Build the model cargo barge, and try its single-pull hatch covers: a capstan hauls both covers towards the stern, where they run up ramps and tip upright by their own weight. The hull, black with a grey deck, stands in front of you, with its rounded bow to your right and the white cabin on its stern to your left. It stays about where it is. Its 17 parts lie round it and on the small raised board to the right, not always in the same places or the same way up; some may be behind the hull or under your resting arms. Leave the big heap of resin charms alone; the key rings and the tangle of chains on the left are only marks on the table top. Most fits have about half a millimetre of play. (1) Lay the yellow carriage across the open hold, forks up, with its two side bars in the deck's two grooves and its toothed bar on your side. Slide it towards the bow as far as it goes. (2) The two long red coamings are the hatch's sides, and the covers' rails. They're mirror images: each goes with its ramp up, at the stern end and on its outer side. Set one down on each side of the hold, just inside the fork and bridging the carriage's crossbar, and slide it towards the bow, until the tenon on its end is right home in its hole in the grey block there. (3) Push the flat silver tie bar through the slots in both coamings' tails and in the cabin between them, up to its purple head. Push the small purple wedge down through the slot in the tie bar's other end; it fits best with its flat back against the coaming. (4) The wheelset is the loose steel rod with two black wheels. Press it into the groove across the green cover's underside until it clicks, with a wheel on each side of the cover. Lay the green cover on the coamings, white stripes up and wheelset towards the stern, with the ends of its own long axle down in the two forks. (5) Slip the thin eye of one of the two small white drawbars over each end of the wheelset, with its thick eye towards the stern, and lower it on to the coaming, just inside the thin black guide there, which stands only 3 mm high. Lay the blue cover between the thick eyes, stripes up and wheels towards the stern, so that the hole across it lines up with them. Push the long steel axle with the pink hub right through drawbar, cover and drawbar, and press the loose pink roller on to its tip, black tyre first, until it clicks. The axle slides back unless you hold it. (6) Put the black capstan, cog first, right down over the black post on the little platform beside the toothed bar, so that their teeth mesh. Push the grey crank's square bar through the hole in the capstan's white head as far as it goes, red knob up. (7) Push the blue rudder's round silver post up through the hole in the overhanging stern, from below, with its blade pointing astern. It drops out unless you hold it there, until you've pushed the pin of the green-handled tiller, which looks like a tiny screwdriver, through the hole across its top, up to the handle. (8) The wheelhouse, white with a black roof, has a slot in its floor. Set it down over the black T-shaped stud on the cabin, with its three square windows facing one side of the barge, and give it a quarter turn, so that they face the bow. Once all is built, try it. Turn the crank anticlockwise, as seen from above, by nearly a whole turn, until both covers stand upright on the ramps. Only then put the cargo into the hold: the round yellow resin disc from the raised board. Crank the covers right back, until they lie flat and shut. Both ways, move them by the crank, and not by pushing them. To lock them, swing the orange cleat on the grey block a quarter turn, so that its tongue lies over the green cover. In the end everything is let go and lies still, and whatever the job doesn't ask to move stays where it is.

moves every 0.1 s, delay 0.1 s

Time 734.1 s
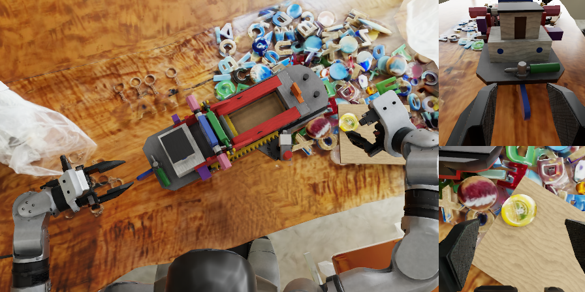C576 R576694309468580552585499553072e576648243 L459686282589521540541502409041e423683217

R501503502
R502503503
R501502503
R501502502501502501500
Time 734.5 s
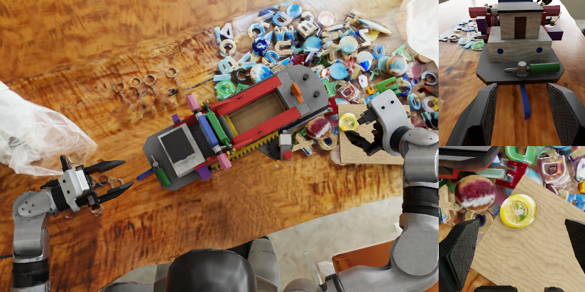C576 R576696310468580551585500553072e576649244 L459686282589521540541502409041e423683217

R501501502
hold
R500500501
hold
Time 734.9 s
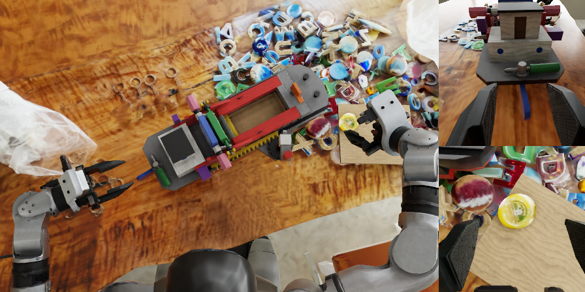C576 R576696310469580552586500552072e576649244 L459686282589521540541502409041e423683217

hold
R500498501
R500498501
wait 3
R500501501500500500492
R499504501500500500492
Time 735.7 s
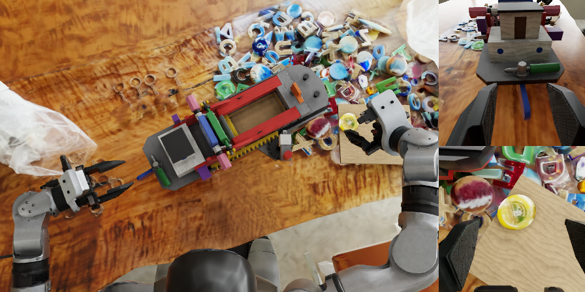C576 R576696310469579552586500552069e576649245 L459686282589521540541502409041e423683217

R498507501
R498509501
R496509502
R496508502
